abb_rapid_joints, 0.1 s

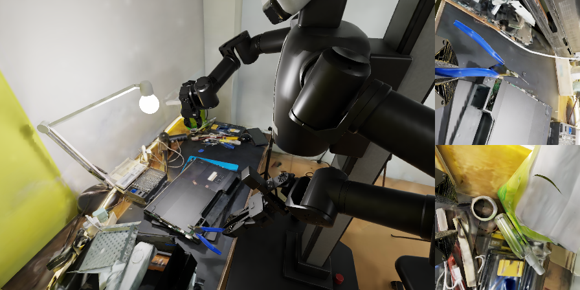R joints -75 -31 107 -90 -160 -58 -76, 489 -261 72, 6 -38 -92, -98 -17 0, 33. L joints 71 24 -5 -146 23 18 41, 174 279 86, 68 25 -69, 21 -97 -14, 12. Camera 85 662 717, 23 -76 -61, -96 -29 0
T_ROB_R: MoveAbsJ [-75.4,-31.4,106.5,-89.6,-159.9,-57.9,-75.7], vmax, fine, tool0;
T_ROB_R: g_MoveTo 33.1;
T_ROB_L: MoveAbsJ [70.9,24.4,-5.1,-146.2,22.9,18.2,40.7], vmax, fine, tool0;
T_ROB_L: g_MoveTo 12.4;

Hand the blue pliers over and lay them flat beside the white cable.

T_ROB_R: MoveAbsJ [-75.4,-31.1,107.4,-87.6,-159.3,-56.3,-74.9], vmax, fine, tool0;
T_ROB_R: g_MoveTo 33.6;
T_ROB_L: MoveAbsJ [70.8,22.5,-3.8,-144.6,24.3,16.7,41.0], vmax, fine, tool0;
T_ROB_L: g_MoveTo 0.0;
